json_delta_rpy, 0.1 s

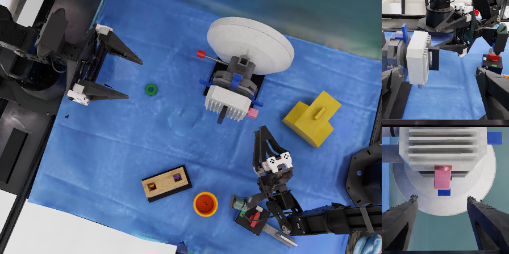R -3 -101 158, 81 59 0, 0 0 100, 45. L -5 189 283, -1 -99 -10, -100 1 1, 69. Camera -185 8 911, 19 6 -98, 31 -95 0

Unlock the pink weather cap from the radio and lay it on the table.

{"right": {"position": {"x": 5.1, "y": 4.5, "z": 0.2}, "rotation": {"roll": 0.0, "pitch": 0.0, "yaw": 0.2}, "grip": 0.66}}
